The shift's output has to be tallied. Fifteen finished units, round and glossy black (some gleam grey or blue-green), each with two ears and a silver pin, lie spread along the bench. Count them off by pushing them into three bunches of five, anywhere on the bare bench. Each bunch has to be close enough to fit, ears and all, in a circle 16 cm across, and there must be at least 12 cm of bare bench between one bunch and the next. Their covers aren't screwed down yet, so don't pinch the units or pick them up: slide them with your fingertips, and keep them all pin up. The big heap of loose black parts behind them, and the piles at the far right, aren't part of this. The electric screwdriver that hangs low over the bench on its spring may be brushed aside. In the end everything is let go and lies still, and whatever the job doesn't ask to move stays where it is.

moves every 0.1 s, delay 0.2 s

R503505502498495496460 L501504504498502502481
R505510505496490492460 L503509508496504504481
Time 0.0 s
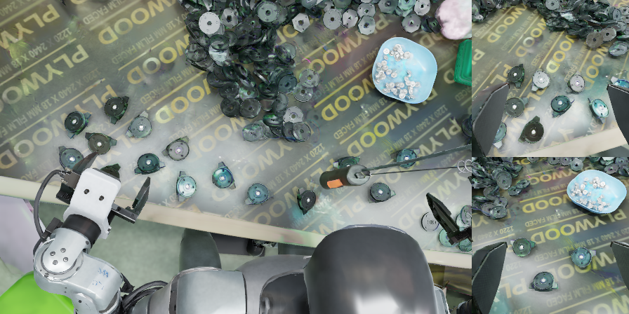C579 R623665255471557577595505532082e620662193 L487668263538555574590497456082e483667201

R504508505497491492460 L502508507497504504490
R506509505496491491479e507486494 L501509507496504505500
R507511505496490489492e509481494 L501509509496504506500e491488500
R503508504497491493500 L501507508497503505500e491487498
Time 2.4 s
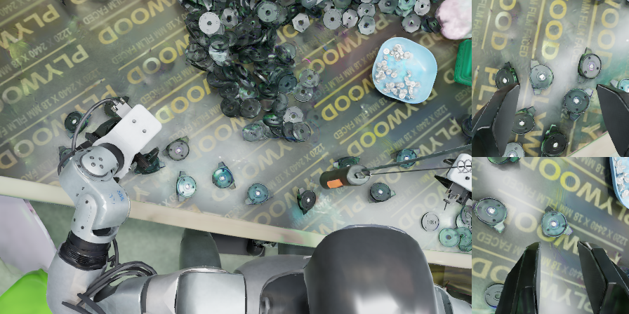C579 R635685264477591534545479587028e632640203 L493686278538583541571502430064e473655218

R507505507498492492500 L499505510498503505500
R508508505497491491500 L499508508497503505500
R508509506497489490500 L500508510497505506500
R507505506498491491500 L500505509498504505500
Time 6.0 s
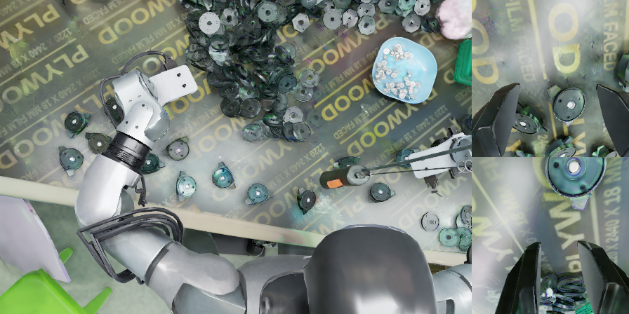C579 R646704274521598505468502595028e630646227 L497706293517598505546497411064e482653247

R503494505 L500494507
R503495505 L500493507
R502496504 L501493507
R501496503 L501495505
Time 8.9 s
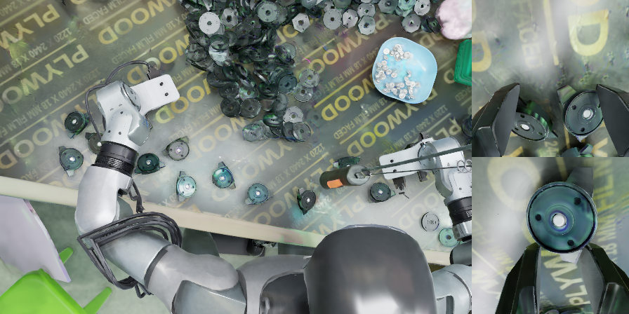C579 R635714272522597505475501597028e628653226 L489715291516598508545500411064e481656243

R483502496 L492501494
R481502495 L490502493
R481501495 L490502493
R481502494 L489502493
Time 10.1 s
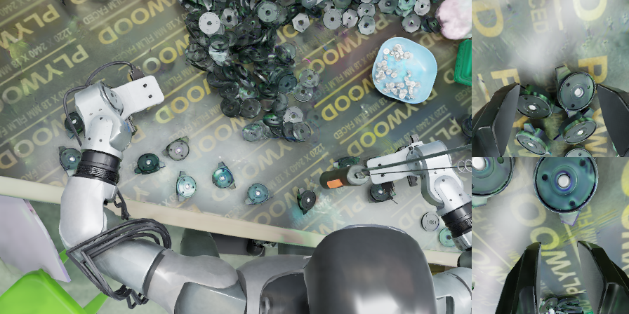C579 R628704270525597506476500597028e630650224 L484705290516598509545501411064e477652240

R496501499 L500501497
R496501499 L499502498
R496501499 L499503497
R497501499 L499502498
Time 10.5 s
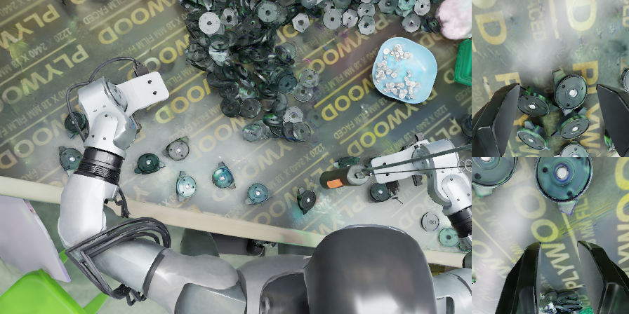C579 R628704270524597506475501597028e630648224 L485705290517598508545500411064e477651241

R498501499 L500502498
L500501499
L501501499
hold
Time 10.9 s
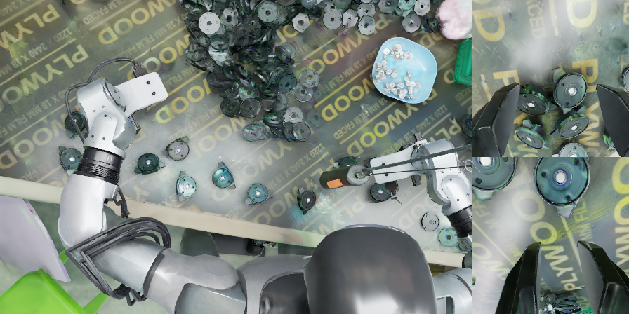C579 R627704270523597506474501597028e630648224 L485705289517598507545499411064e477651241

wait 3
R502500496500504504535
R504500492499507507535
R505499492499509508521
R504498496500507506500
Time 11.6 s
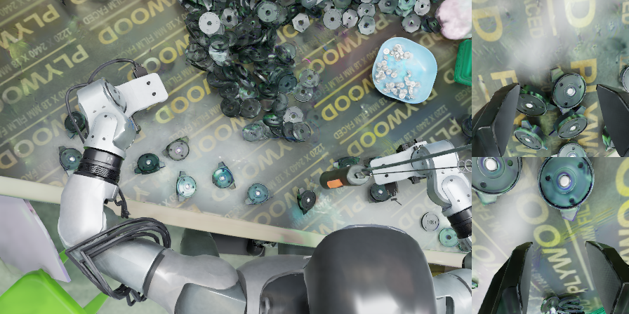C579 R627705268519598503478501598059e630648223 L485705289517598507545498411064e477651241

R509491487500510509500e507478489
R514483478499513512500e509465481
R509486483499509510500
R497493497501503507500
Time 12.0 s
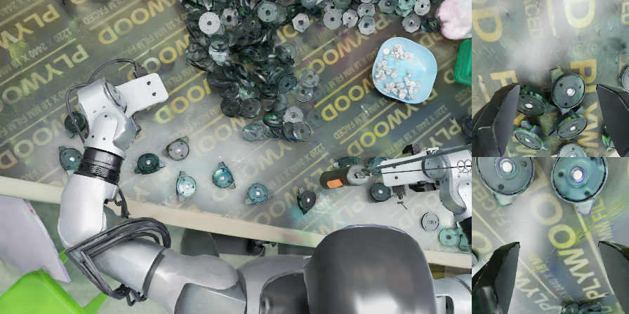C579 R630703264512599500489501599062e632645220 L485705289517598507545498411064e477651241

R497497504502500502500
R501498502
R501498502
R502498502
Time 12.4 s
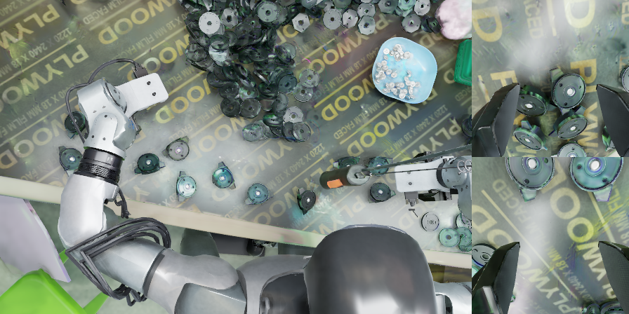C579 R631701260505600499494502600062e633639217 L485705289517598507545498411064e477651241

R502499501
R501499501
hold
hold
hold
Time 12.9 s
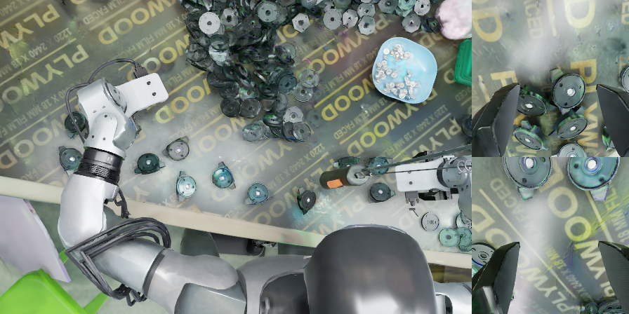C579 R631700261505600499494501600062e633639217 L485705289517598507545498411064e477651241

R500506501500500500506 L501501502500499500500
R499512501500500500506 L501503504500498500500
R498517501 L501504506501496500500
R499518501 L499505506501496501500
R499518502 L498504506501496501500
R499518501 L498504507500496501500
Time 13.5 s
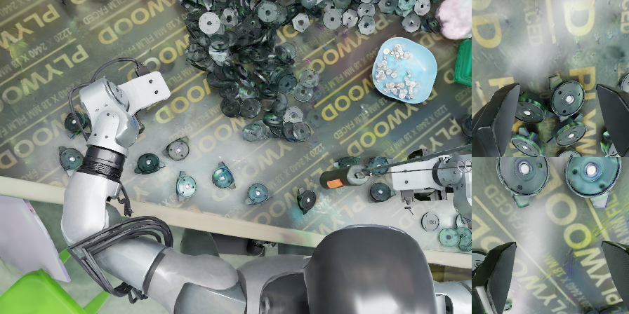C579 R630705262504600500495501600067e633642218 L487707290519598507548497412064e478652242

R499518500 L498504506500495501500
R499518500 L498504506500495502500
R499513500 L498503504500497502500
R499509500 L497507503
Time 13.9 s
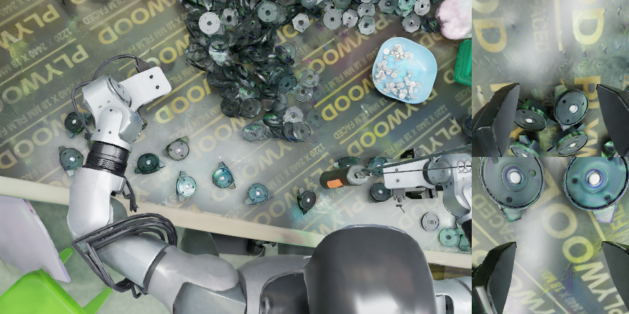C579 R629710262504600499495501600067e632646219 L487708292519598508552497414064e480654243

R499507500 L495512500
R499507501 L495516500
R499507500 L494517499
R498506500 L495514500
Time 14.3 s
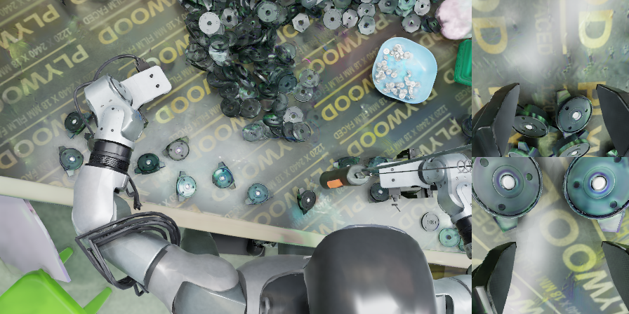C579 R629713262505600499496501600067e631648220 L487712292519598508553497415064e481655244

R492505499 L491508498
R486503499 L489503496
R482502499 L487500495
R481501498 L487498495
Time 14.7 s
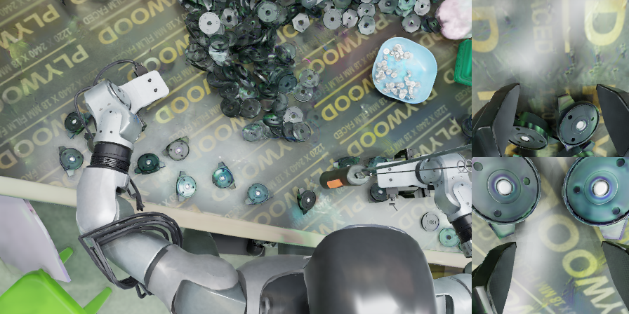C579 R628714263505600500495500600067e630649220 L485716291518598508553497415064e481657243

R481501498 L488498495
R481501498 L488499495
R481501499 L489499495
R481501499 L488499495
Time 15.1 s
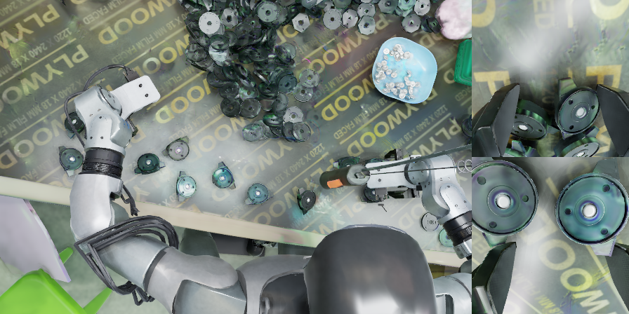C579 R623714262505600500495501600067e630651221 L482716289517598508553497415064e480656241

R486501499 L490498496
R486501498 L490498497
R484501498 L489499495
R480501499 L487499494
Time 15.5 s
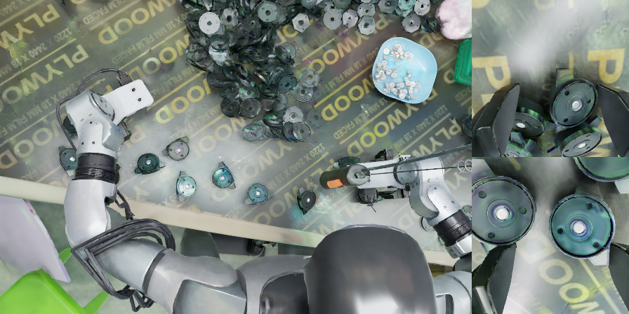C579 R617714262505600499495501600067e629653222 L479716287518598508553498415064e478656239

R481501499e497501508 L487499494
R482501498e498500509 L488499495
R496481496 L498479501
R508462496 L508458507
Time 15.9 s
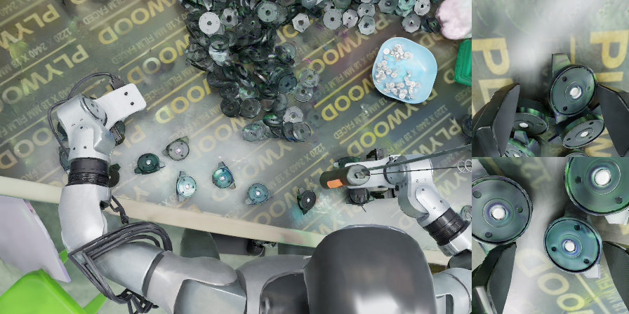C579 R612714263506600501495500600067e629653223 L475716285518598508553498415064e477654238

R506467499 L510465507
R496485500500498503500 L507484503
R493499499500499503500 L501497499
R496500499 L499498500
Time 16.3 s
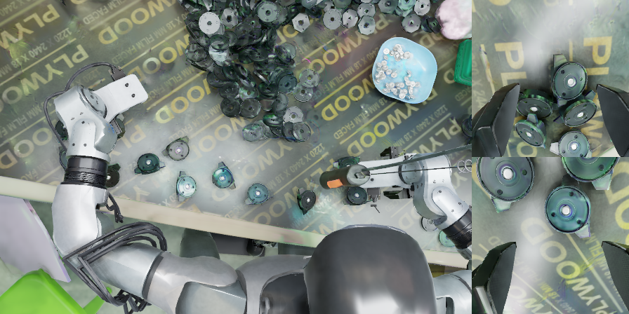C579 R615704262507600500496500600067e631647223 L477706287517598509553498415064e476651238

R497501498 L498498501
R497501499 L498498500
R498501499 L498498500
hold
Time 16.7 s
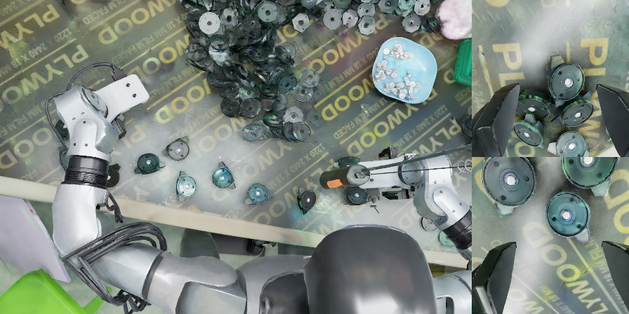C579 R614704262506600500496500600067e631647223 L478706287517598509553498415064e476651238

hold
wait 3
R506500499500498500495 L502500505500496500500
R512501498500497500495 L504501510500493500500
R517500499500497500500 L505502512500490501500
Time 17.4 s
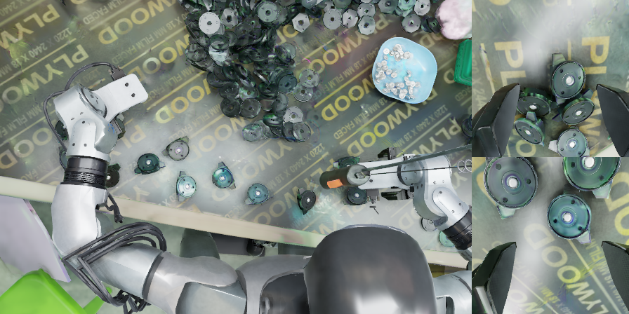C579 R614704262505600500495500600067e631647222 L477705287517598509554499416064e476650238

R512499501 L501504506499492502500
R512499502500498500500 L500503506499492502500
R515500501 L502503509499491501500
R519500499500498499500e503486498 L503503512499490501500
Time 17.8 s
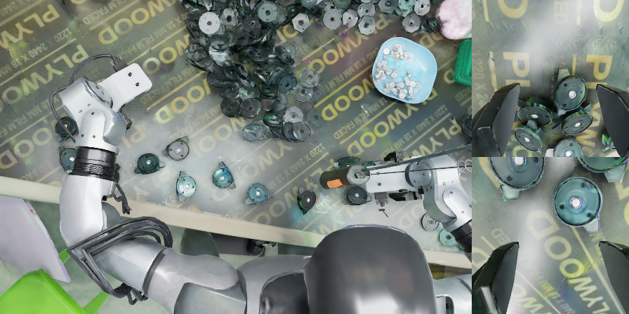C579 R618705261505600500491501600063e632644220 L479705291517598511562498422064e478652242

R514500500e502488499 L500503508499492502500
R506506499 L497509502499496502500
R500513499 L497514499
R500515500 L498518499
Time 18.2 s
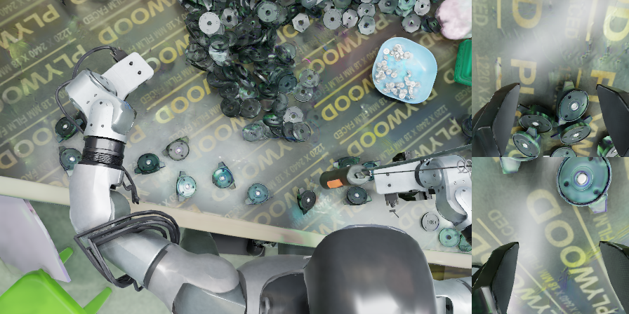C579 R623705261505600500488501599063e632642220 L480705294516598512569498428064e481653245

R501516501 L497518499
R502516501 L497518498
R502516501 L497518499
R502514501 L498516499
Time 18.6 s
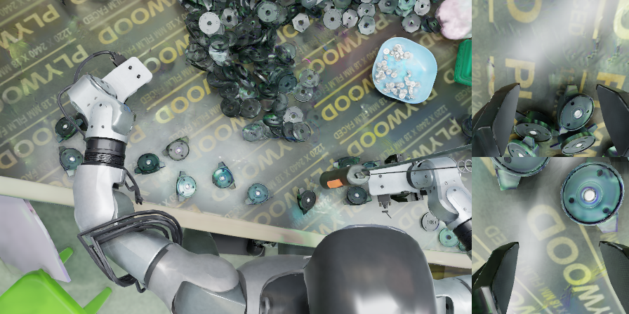C579 R621711260503600499488501599063e632645221 L480711293515598512570498428064e482656245

R497508501 L493510495
R492503500 L490505491
R488500500 L488502490
R486499499 L490500491
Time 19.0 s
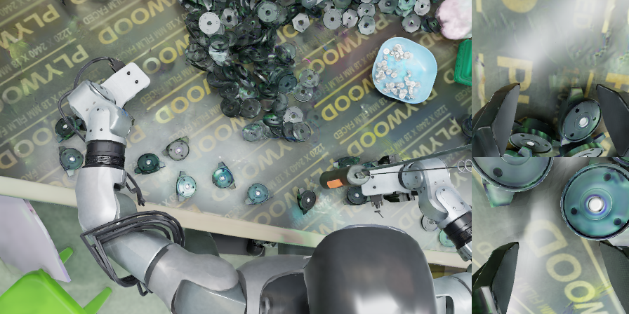C579 R620715260504600499489501599063e631648221 L478715292515598512570498428064e482657244

R486499499 L490500491
R486499499 L490500491
R486499499 L490500491
R486499499 L490500490
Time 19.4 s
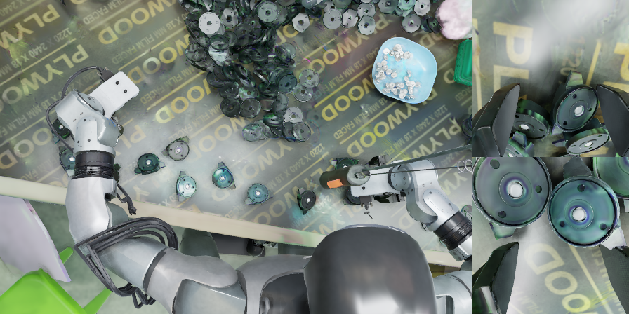C579 R613715259504600499489501599063e630651222 L473716287514598511570498428064e479656240

R490499499 L493500493
R490500499 L493500493
R489500499 L492501493
R490500500 L492501493
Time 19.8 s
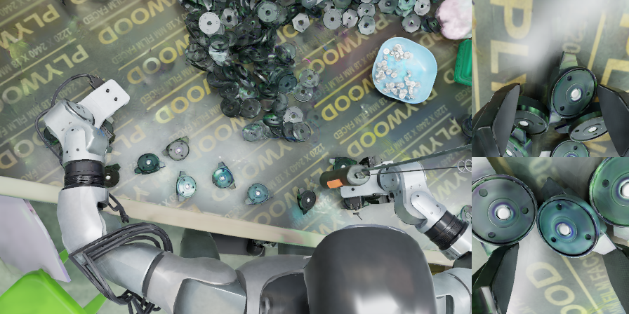C579 R609715259504600499489501599063e628653223 L470716284515598512570498428064e477655237

R504479501 L502480502
R515458502 L509460509
R511465502 L511467508
R499484501e505484501 L508487502
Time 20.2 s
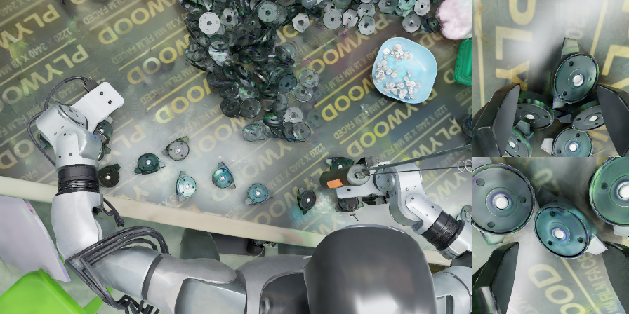C579 R610709259507600500489501599063e629652224 L468709285514598513569500428064e476653236

R497497500e501493502 L502500498
hold
R501501498
R502500499
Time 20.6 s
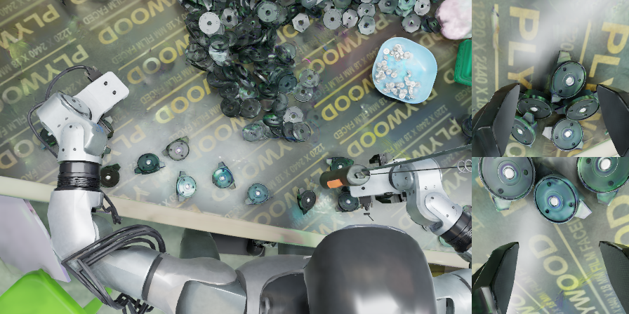C579 R610704260505600500488500599063e631646224 L470705286514598513569499428064e475651237

hold
hold
hold
hold
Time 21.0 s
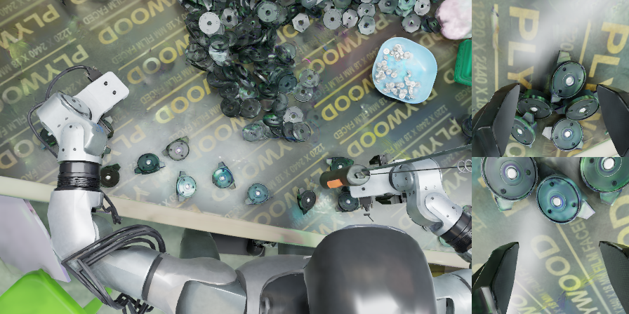C579 R610705259506600500489501599063e631646224 L471705286514598513569499428064e475651236

L498500494500505499464
L497500488501510499464
L498499487502514497478
L501497491503515496500
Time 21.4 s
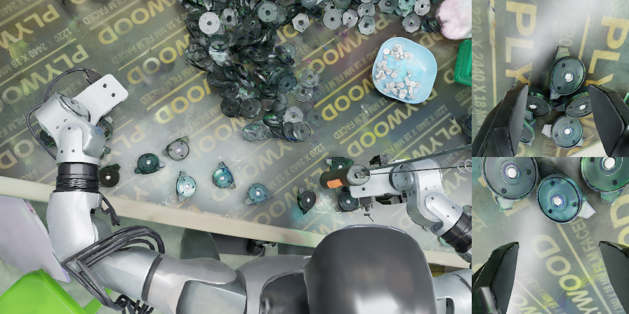C579 R610705259506600500489501599063e631646224 L469706282515598510567498425032e474650235

L501496491503515496500
L499497489503514497500
L499497489503515496500
L499497490503515496500
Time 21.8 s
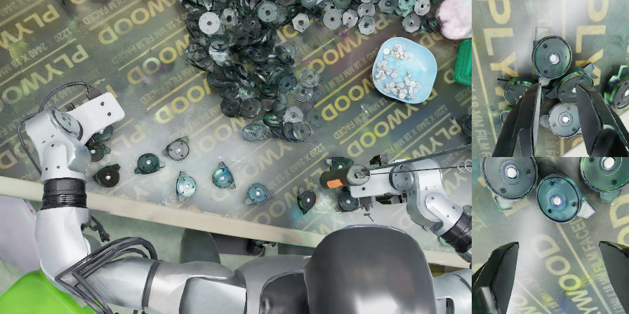C579 R610704259506600500489501599063e631646224 L468706277519598508552497415028e472648230

L498496490503514496500
L497497489503514497500
L497497489503514497500
L498497489503514497500
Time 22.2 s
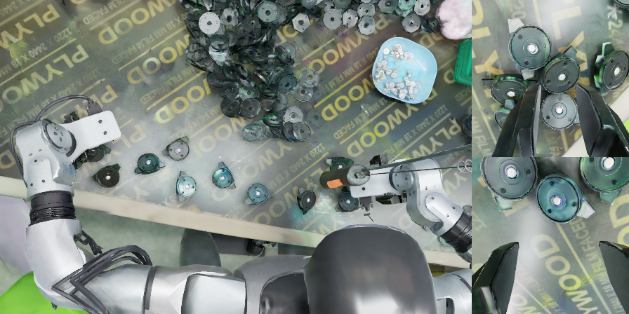C579 R610704259506600500489501599063e631646224 L468706272524597506538496408028e471646226

L499497493502509497500
L499498494502508497500
L498498492502508498500
L497500490501509498500e499496499
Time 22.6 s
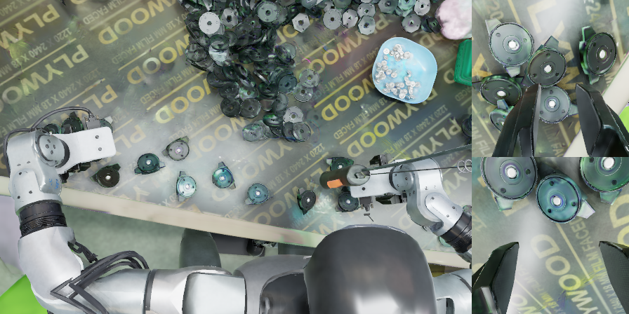C579 R610704259506600500489501599063e631646224 L467705268528596504523498403028e471645224

L498500490501509498500
L499499493501506498500
L497493483501510497500
L493484475501515496500
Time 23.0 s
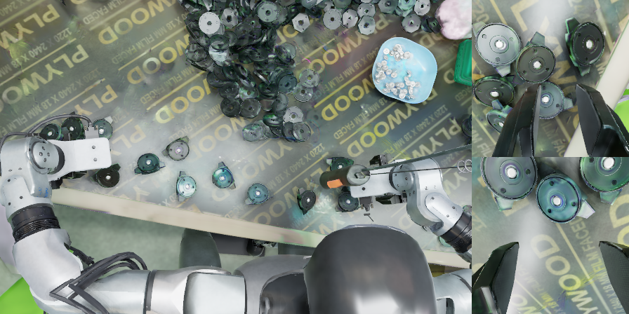C579 R610704259506600500489501599063e631646224 L466705265530596502514498401028e471644224

L495485483503512497500
L499491496503506498500
L501497502502502498500
L501499502
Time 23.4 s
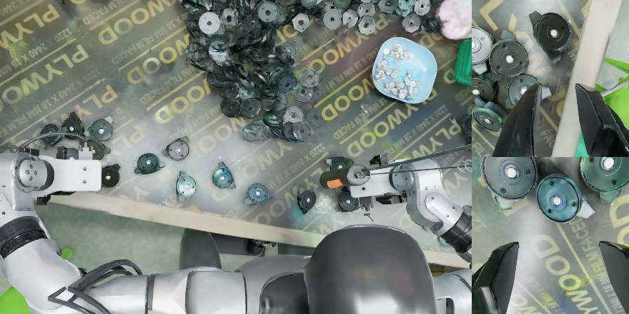C579 R610704259506600500489501599063e631646224 L464702258532595498500497400028e470641222

L500501498
L500502497
hold
hold
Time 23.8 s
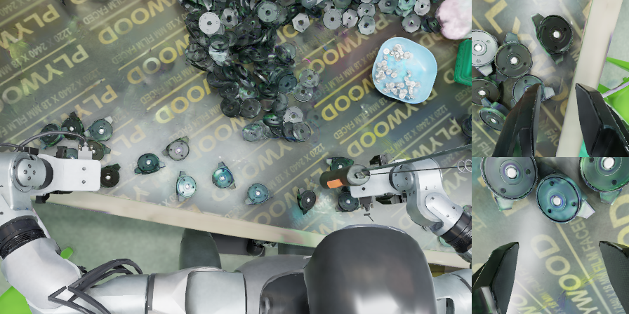C579 R610704259506600500489501599063e631646224 L464701258533595498499499400028e470642222

hold
hold
R498500501500500501500e500500500
R494501502501500503500e499501501
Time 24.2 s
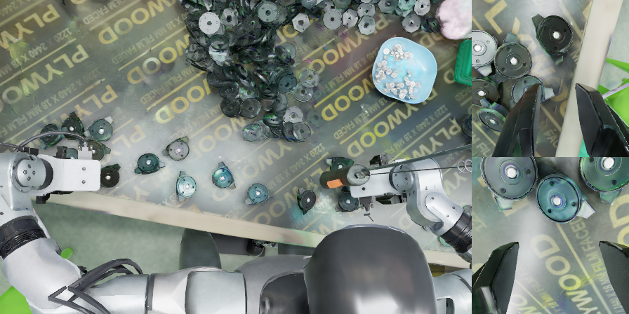C579 R610704259506600500489501599063e631646224 L464701258533594499499499400028e470642222

R488502505501501506500e499503503
R481504507502502509500e497505505
R474505509503503512500e496506508
R469505511503504514500e495507509
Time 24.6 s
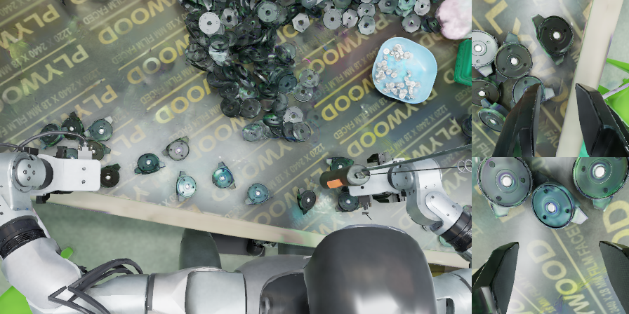C579 R608705261501600501489499599063e631646224 L464701259533594499499499400028e470642222

R463503512503505517500e494508511
R458502513502506518500e493509513
R455501513502507519500e492509515
R453499513501507519500e490508517
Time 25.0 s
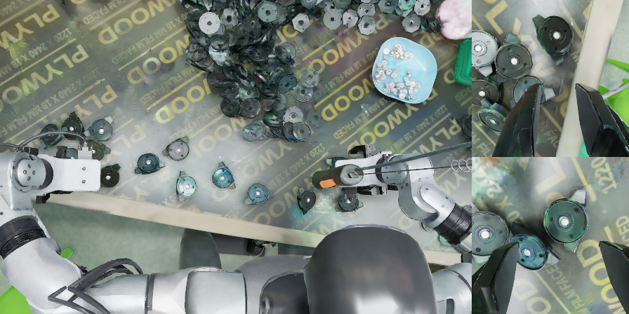C579 R595706266481598507496492600063e628649229 L464701259533594499499499400028e470642222

R453498511500508519500e489508517
R451496510499508518500e487507519
R450495507498508517500e486506520
R451494505497508515500e484505521
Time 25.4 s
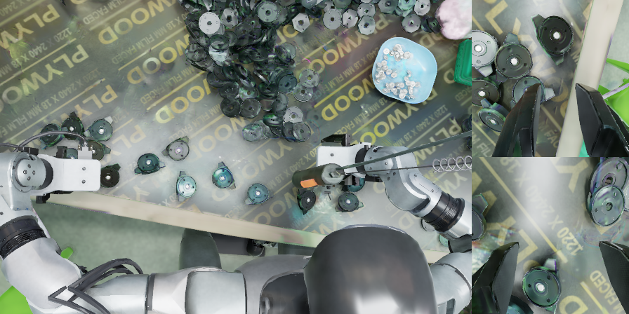C579 R578705271461591513507489599063e624651235 L464701259533594499499499400028e470642222

R453494501496508513500e483504521
R455494498495507511500e481502521
R458494494494506509500e480500521
R461495491493504506500e479499521
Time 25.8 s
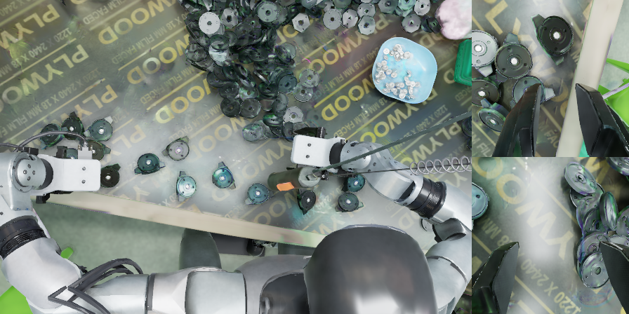C579 R563703273449584515516492598063e619653242 L464701259533594499499499400028e470642222

R464496487492503503500e478497521
R468497484493502500500e477496520
R473498481493501498500e477495518
R478499479494500496500e477494516
